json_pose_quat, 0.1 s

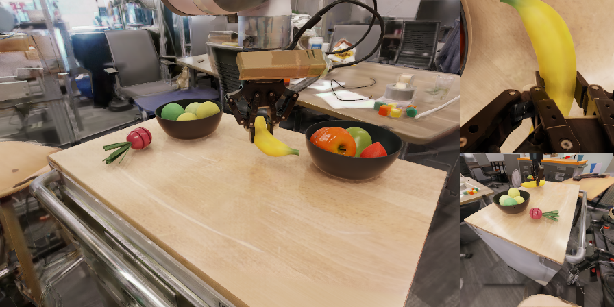R 638 -104 59, 1 1 -100, -75 66 0, 32. Camera 207 -385 292, 68 57 -47, 63 -78 -3
{"arm": {"position": [0.638, -0.104, 0.059], "rotation": [0.006, -0.410, 0.912, 0.004], "gripper": 0.032}}

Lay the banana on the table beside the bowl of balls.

{"arm": {"position": [0.637, -0.103, 0.069], "rotation": [-0.001, -0.397, 0.918, 0.000], "gripper": 0.000}}
